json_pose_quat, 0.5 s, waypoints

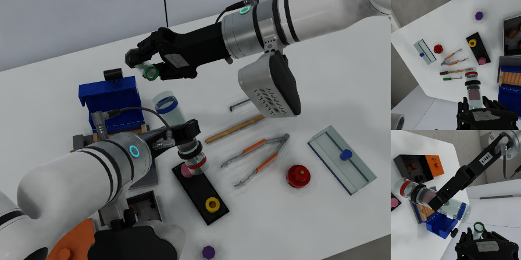R 472 35 249, 31 81 -50, 25 44 86, 20. L 376 15 205, 44 -49 -75, 24 87 -43, 34. Camera 170 53 679, 38 -12 -92, -30 -95 0
{"right": {"position": [0.472, 0.035, 0.249], "rotation": [0.073, 0.192, 0.845, 0.494], "gripper": 0.020}, "left": {"position": [0.376, 0.015, 0.205], "rotation": [0.252, 0.064, 0.933, -0.248], "gripper": 0.034}}

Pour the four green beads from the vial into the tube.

{"right": {"position": [0.455, 0.038, 0.248], "rotation": [0.083, 0.177, 0.844, 0.499], "gripper": 0.008}, "left": {"position": [0.377, 0.015, 0.204], "rotation": [0.251, 0.060, 0.934, -0.247], "gripper": 0.020}}
